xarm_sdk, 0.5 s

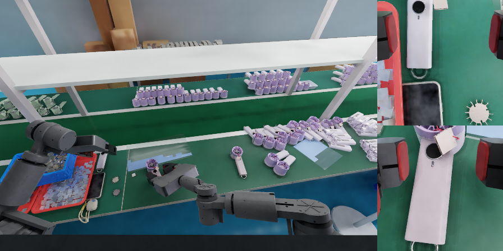R 622 176 47, 55 51 -66, 61 -79 -10, 83. L 701 491 118, 49 8 -87, 9 -100 -4, 106. Base. Camera 132 1 847, 74 0 -68, 0 -100 0
right.set_servo_cartesian([622.5, 176.5, 47.5, -171.6, -48.1, 31.6])
right.set_gripper_position(669)
left.set_servo_cartesian([700.5, 491.5, 118.0, -177.4, -29.5, 3.7])
left.set_gripper_position(850)
base.move(0.0, 0.0, 0.0)

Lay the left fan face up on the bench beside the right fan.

right.set_servo_cartesian([617.3, 179.9, 31.0, -171.6, -48.0, 31.9])
right.set_gripper_position(456)
